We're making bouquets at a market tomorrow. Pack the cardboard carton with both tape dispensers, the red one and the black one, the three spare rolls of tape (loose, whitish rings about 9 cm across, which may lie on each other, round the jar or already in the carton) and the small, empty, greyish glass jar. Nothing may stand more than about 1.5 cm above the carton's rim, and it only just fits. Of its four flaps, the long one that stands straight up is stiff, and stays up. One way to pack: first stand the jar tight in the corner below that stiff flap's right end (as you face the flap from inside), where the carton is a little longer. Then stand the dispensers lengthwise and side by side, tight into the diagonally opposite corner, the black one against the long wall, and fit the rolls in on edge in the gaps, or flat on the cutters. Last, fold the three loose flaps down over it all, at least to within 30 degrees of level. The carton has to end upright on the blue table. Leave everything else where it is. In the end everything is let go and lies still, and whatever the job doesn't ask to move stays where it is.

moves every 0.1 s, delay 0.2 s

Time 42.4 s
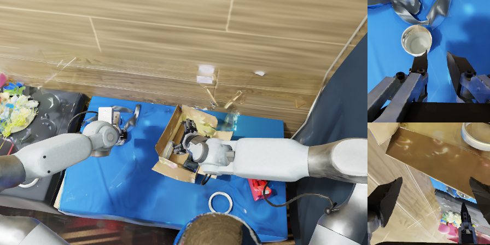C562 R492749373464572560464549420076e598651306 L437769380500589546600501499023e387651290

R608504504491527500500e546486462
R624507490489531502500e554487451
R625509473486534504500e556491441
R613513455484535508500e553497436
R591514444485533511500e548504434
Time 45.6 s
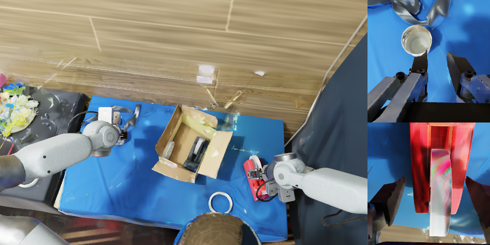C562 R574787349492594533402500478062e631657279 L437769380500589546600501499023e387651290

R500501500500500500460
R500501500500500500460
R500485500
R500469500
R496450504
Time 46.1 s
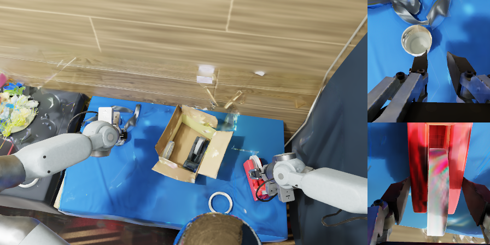C562 R574787349493594532402500478056e631656278 L437769380500589546600501499023e387651290

R493441506
R484439510
R477442514
R475453514e481467505
R477462513e479468507
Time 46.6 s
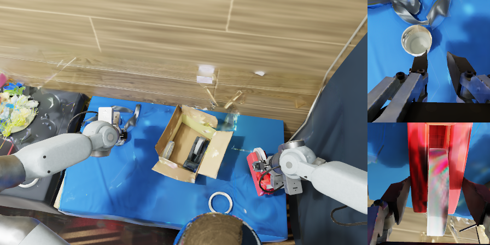C562 R571764349493595531402500479056e631647271 L437769380500589546600501499023e387651290

R488479509
R497491506
R500497502
R499497501
R499497502
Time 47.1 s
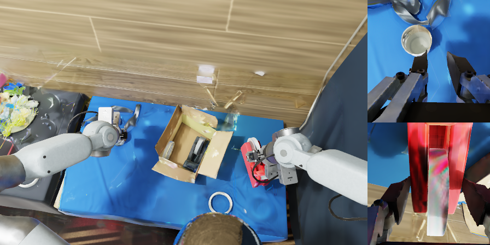C562 R564753353493594533402500478056e626638272 L437769380500589546600501499023e387651290

R499497502
R499498501
R499498501
R499498501
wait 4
R499498505501501499490e498500503
R495492520504503498490e494501511
R489484538508507498490e488502522
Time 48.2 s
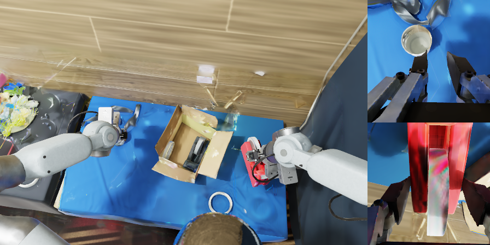C562 R564752353493594533402500478056e625638273 L437769380500589546600501499023e387651290

R481477551511511498490e482505531
R472473553511514498490e476509539
R462473546509517500490e471513544
R454476534506519502490e468518545
R449483518501520504490e467523544
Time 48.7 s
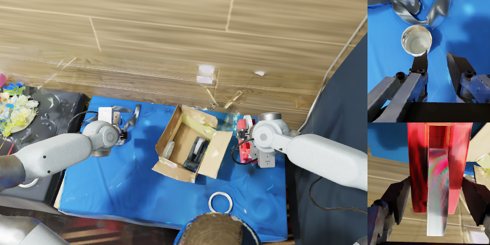C562 R555743373504588547400506498056e617641286 L437769380500589546600501499023e387651290

R447491501496519506490e467526540
R450496487492518506490e469527534
R456499478490515506490e473525527
R465501478491511505490e479520519
R479501485494507503490e487513511
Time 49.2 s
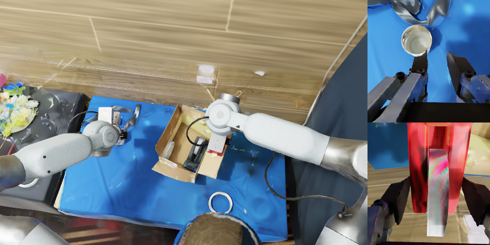C562 R532737373514591539405501532056e601651304 L437769380500589546600501499023e387651290

R492501494497503501490e495506505
hold
hold
hold
hold
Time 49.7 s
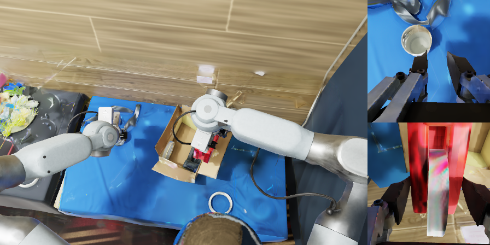C562 R524737368514594530408501539056e595656309 L437769380500589546600501499023e387651290

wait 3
R490510505
R479520510
R482518507e480490506
R484518507e479485504
R484517513501500500490
R477524513
R486517508e480498506
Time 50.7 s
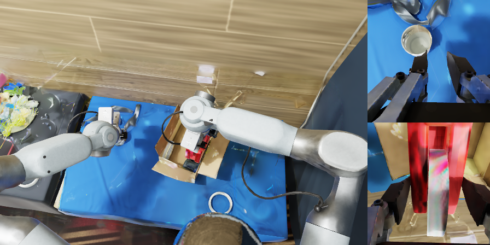C562 R516745371513594530408500539056e586655312 L437769380500589546600501499023e387651290

R485517508e477497505
R482518513
R476524513
R482527509
R488528508
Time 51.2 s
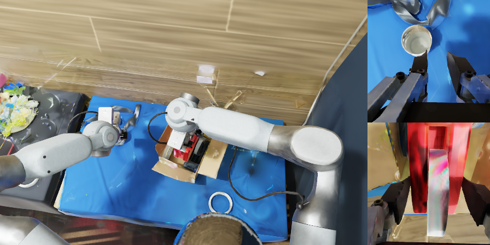C562 R505755376512595530408500538056e574657316 L437769380500589546600501499023e387651290

R496530504
R499530500
R502529498
R501529498
R501529497
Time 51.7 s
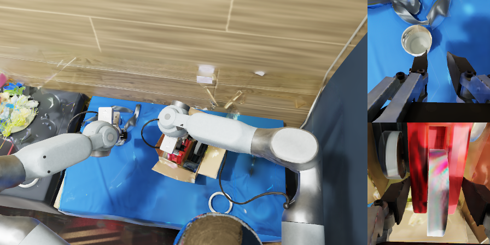C562 R501768378512595530408500538056e567666319 L437769380500589546600501499023e387651290

R501529495e503525502
R502526493e505525502
R501523490
R500512494499500501514
R499505496499500501505
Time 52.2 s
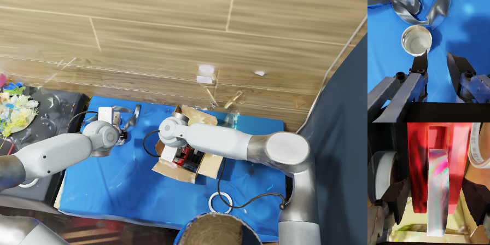C562 R501782376513594531408500539056e567675320 L437769380500589546600501499023e387651290

R500502497
R502503497
R502503498
R502503498
R500492495
